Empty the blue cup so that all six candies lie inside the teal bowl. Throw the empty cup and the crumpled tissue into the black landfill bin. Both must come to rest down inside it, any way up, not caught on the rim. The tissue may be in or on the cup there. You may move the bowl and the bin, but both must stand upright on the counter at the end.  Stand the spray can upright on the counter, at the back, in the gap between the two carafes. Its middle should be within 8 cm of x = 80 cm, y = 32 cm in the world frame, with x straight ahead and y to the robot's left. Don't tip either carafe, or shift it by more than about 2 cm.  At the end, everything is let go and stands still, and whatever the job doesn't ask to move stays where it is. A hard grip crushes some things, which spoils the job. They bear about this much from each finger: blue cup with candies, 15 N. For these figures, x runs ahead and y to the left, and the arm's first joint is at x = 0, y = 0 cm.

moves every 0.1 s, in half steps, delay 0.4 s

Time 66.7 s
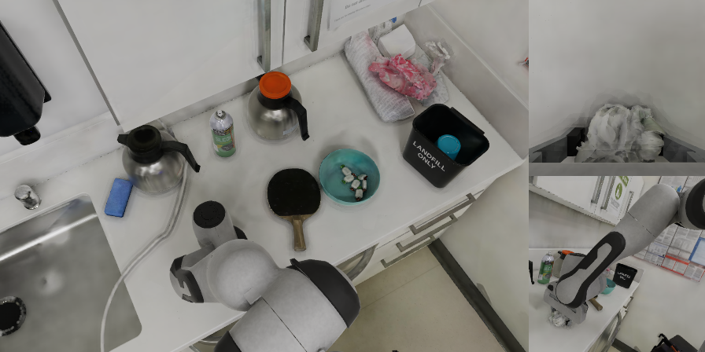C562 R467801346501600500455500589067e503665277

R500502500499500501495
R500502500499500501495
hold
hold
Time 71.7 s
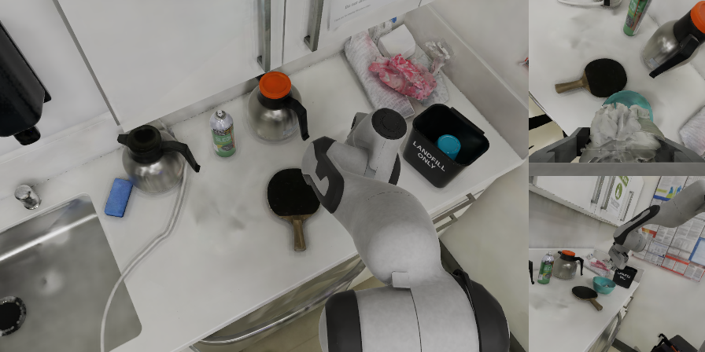C562 R549751388489597521526483595051e540647275

R617500570510532509500
R615502570510532509500
R613504568510530509500
R610508566510528509500
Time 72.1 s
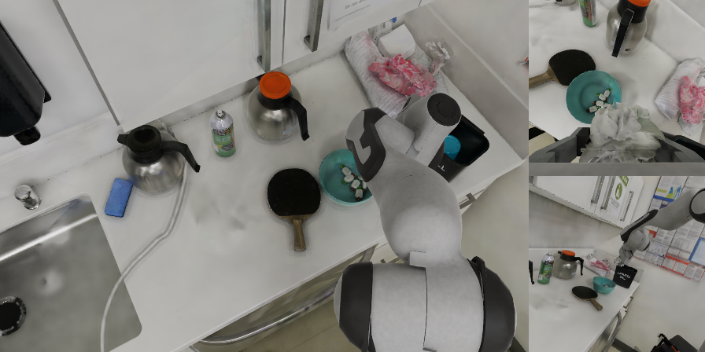C562 R575748400489595530549479584051e547653283

R586516557509522508500
R567524549507518507500
R537528533504512504500
R500500500500500500500
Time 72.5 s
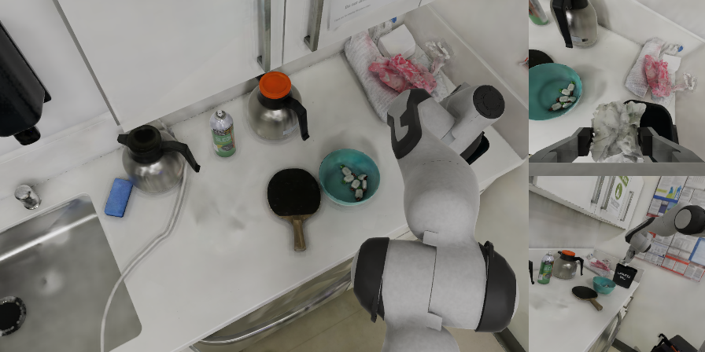C562 R601748413493591540570476568048e555663293

R500500500500500500500
R503496500
R513512506
R502510504
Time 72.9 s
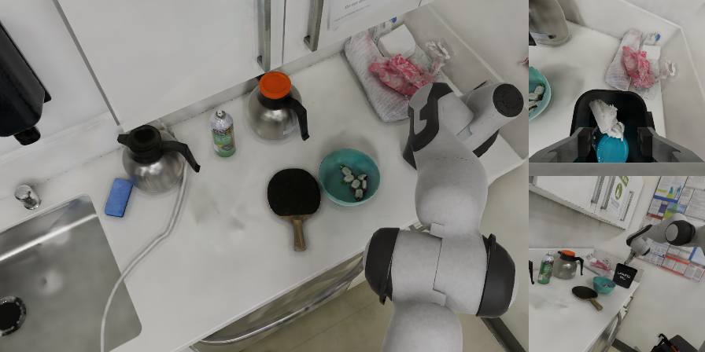C562 R613753421495590544577476559048e561674300

R496496504
hold
hold
hold
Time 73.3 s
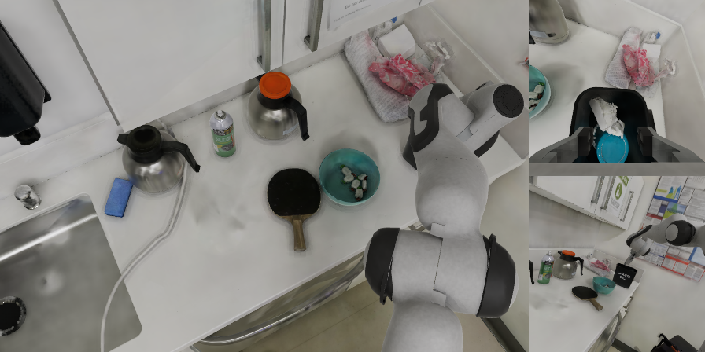C562 R613753421495590544578476558048e561673300

hold
hold
hold
hold
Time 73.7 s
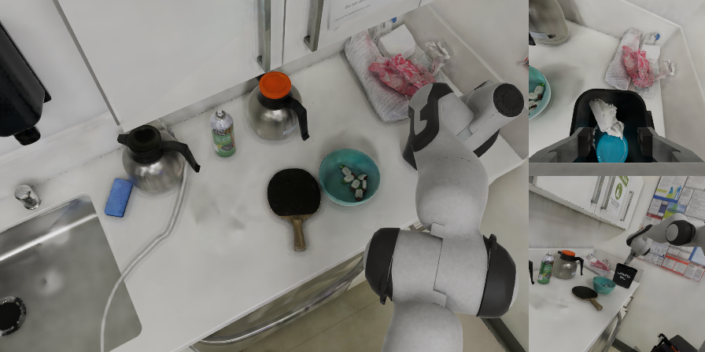C562 R613752421495590544578476558048e561673300

hold
R500494497500500500530
R501486493500500500530
R496468480500500500518
R493458469
R476450455
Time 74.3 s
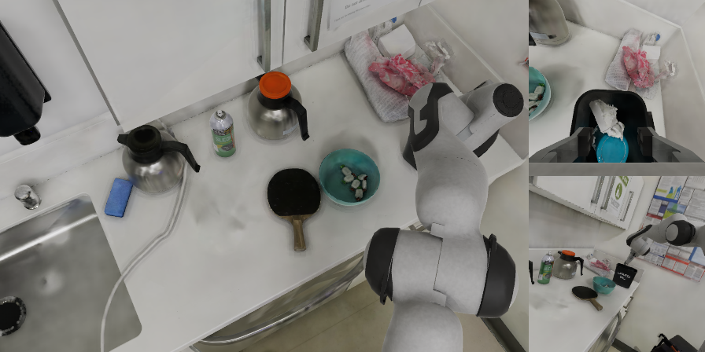C562 R613752421495590544578476558054e561673299

R464450447
R451452438
R447456437
R450464442
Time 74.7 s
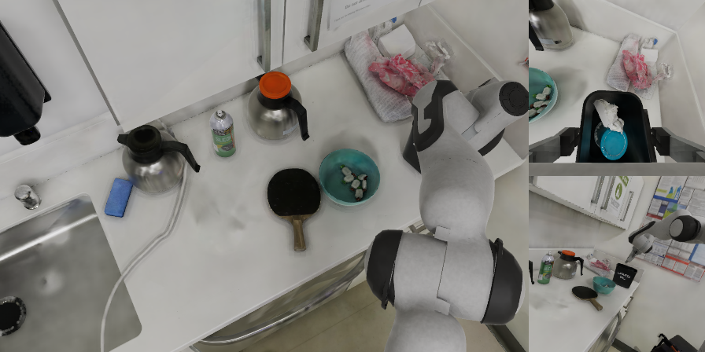C562 R613747418494589545578476558079e560669297

R457468449
R471478463
R483488474
R494498489
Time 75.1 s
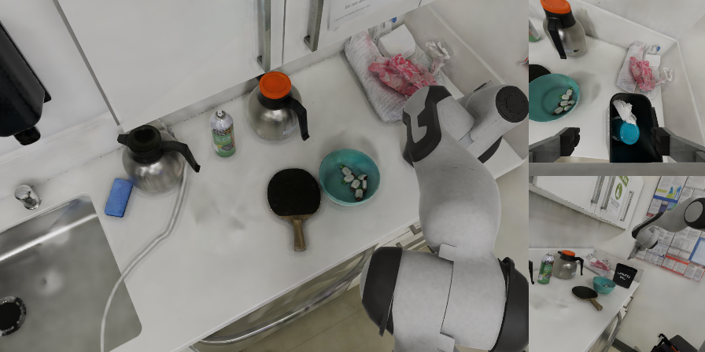C562 R602735406494589544577476559079e555654284

R500500494
hold
hold
hold
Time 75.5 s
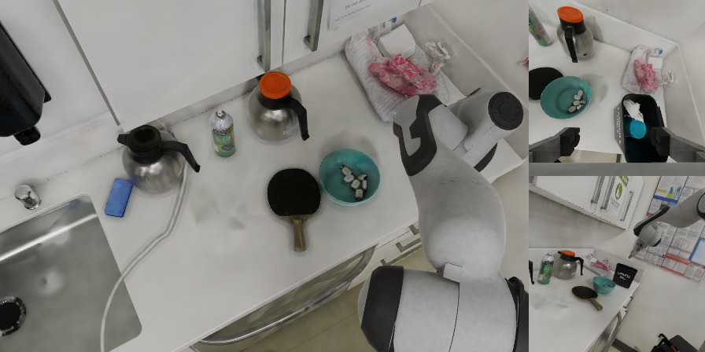C562 R596731400494589544577476559079e552648277

hold
hold
hold
hold
hold
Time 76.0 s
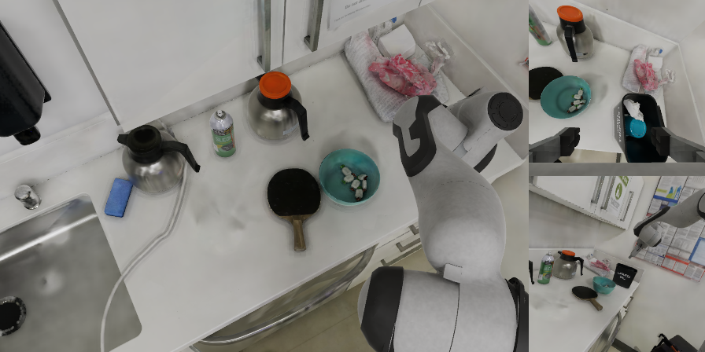C562 R596731400495590544577476558079e552648277

hold
hold
hold
hold
